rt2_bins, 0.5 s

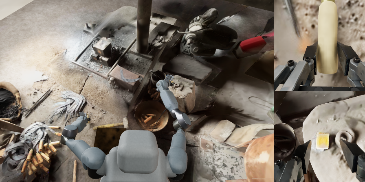R 816 -344 383, 60 -47 -65, -61 -79 0, 48. L 513 545 25, 38 13 -92, 34 -94 1, 28. Camera -85 11 1614, 53 0 -85, 2 -100 2

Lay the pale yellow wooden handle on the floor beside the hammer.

0 128 128 128 128 128 128 138 128 127 124 128 129 126 152
